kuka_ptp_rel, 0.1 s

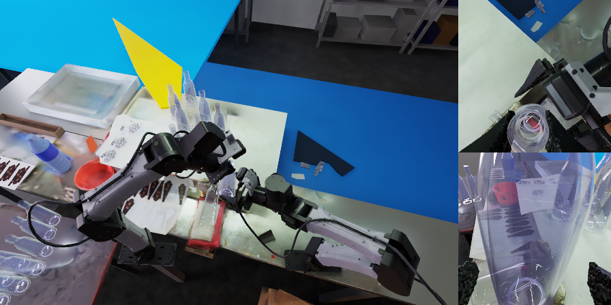R joints 55 57 35 8 -10 -2, 182 2 236, 41 88 -26, 91 -42 0, 94. L joints -60 87 111 -75 -1 0, 188 3 348, 34 -54 -77, -85 -52 -1, 28. Camera -180 -20 960, 57 4 -82, 5 -100 -1

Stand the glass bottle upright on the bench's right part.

L: PTP_REL {A1 0.17, A2 0.00, A3 -0.04, A4 -0.05, A5 0.18, A6 0.03}
L: GRIP(0.0)
